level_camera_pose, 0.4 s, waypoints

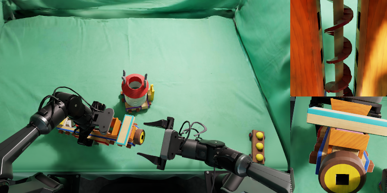R 8 696 140, -91 35 24, 21 -14 97, 90. L -150 754 187, 30 95 -9, -26 -1 -97, 95. Camera 851, 1 92 38, 100 -1 0
R502674285409535524521486597090 L463689297530595491474499403095

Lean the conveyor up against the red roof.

R505673285410535524521486597090 L464688296531595490473498404090
